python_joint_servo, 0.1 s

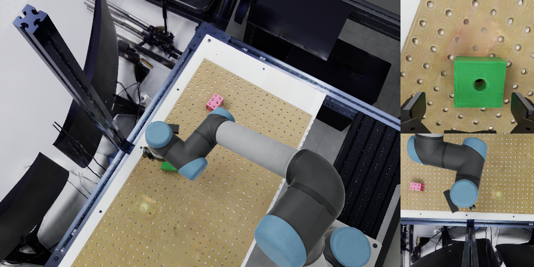R joints -193 -61 99 -127 -90 54, 627 -1 71, 0 1 -100, -92 -40 0, 85. Camera 375 231 1387, 14 -27 -95, -88 -47 1
arm.servo_j([-3.360, -1.071, 1.730, -2.224, -1.568, 0.941])
arm.gripper.move(0.085)

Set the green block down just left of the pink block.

arm.servo_j([-3.372, -1.070, 1.764, -2.262, -1.567, 0.931])
